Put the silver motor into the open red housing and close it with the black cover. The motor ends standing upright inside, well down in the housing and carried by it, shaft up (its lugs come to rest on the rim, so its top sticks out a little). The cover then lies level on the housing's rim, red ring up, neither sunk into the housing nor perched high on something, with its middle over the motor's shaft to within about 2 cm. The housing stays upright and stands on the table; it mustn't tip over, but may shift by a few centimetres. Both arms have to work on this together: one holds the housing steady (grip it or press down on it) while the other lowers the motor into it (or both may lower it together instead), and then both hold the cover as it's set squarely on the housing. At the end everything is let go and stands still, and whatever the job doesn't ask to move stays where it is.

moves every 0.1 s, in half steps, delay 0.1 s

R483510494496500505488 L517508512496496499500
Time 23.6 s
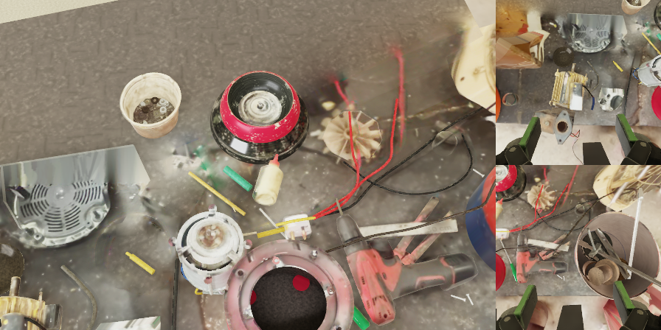C563 R598653329491590543597498526086e619605183 L422651285488588546597500526086e476604145

R466520488492500510488 L534518523493492495500
R442532479486500516477 L557528537487488493500
R425540473482500521487 L574534549484484490500
R415544470477502524488 L581536558482482490500
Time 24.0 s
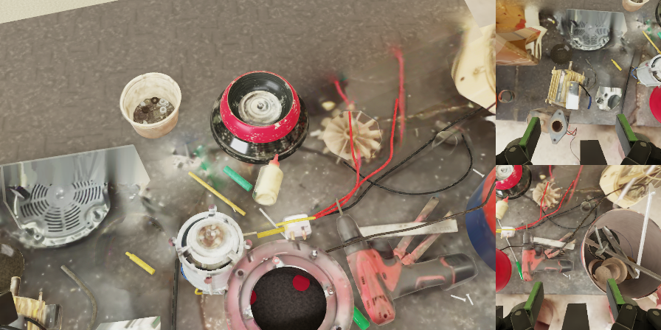C563 R592657327485591540596504526062e621604183 L427655287488590541595499530086e476602148

R436532477481502519500 L561522549488484492500
R436532477481502519487 L560518553488484492500
R432534476480502521487 L563518556487482489500
R421540470477502522490 L574522562485482488500
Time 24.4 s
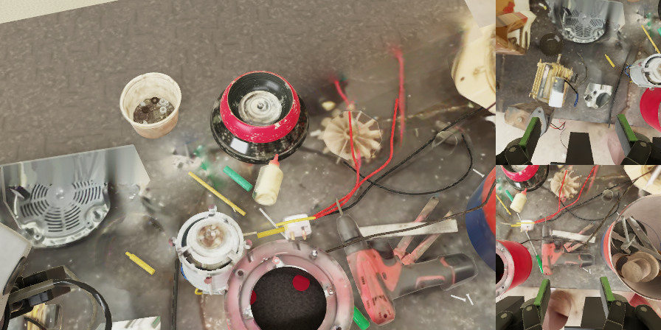C563 R584661324478592533596514526053e624603186 L435659292488593534593499536086e475596154

R438532476481502517500 L560516553489486490500
R436534477481502517488 L564518554487486489500
R430534477482502521488 L569520556487482489500
R419540476479502522487 L579524560485480488500
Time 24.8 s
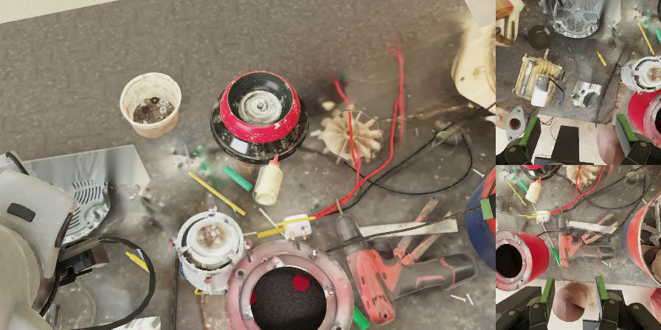C563 R573667319469592523594526524038e627600190 L444664299489596527590498543086e474590164

R438530484485504518500 L566516549487484489500
R435532486484504520487 L567518551485484488500
R431534484484504522487 L571520552483484488500
R422540481481504525488 L580524556481482487500
